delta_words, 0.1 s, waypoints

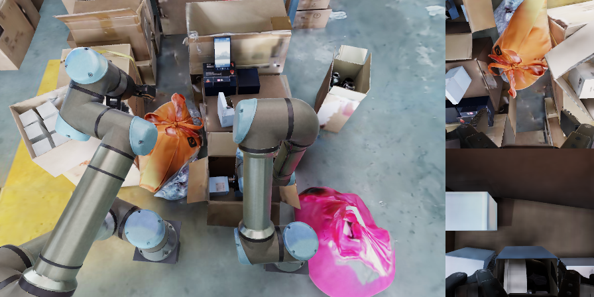R 112 1261 476, 1 99 -14, -100 0 -6, 65. L -269 671 573, 4 87 49, -100 1 7, 88. Camera 1403, 1 87 49, 100 -1 0

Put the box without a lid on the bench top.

R up 31 away 1 tipaway 0 close 1
